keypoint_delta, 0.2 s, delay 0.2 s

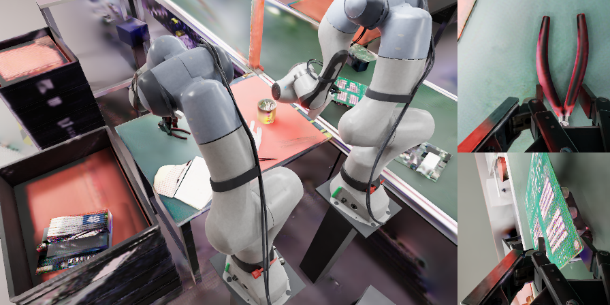R 477 856 1059, 86 36 37, -37 93 -5, 43. L -242 928 915, -1 100 -1, -41 -1 -91, 44. Camera 940, 0 76 65, 100 0 0

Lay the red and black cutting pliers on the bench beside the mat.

R504505496502503498496510497 L501499497520502537488500463
